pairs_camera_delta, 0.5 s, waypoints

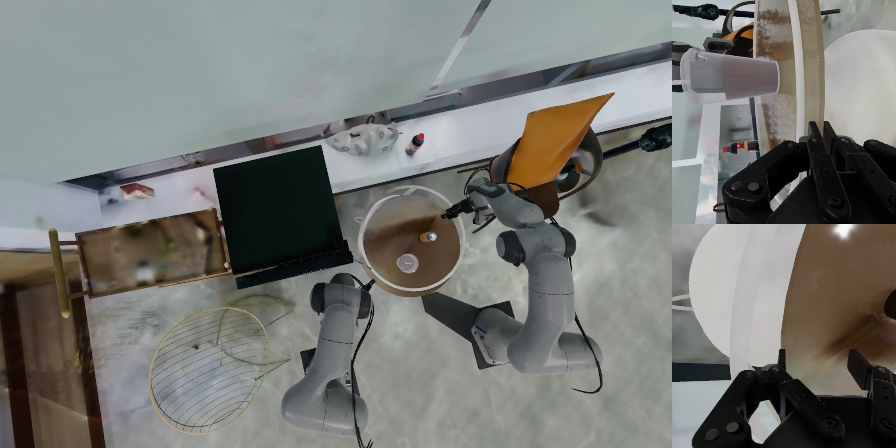R 585 -53 1548, -56 29 78, -61 49 -62, 64. L 195 308 1538, 73 -60 33, -19 29 94, 9. Camera 2034, 0 -10 -100

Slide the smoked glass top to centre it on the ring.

R: position x=+5 y=-5 z=+3 rotation rx=+0.8 ry=+1.5 rz=+0.5 grip=-1 | L: position x=+0 y=+0 z=+0 grip=-9
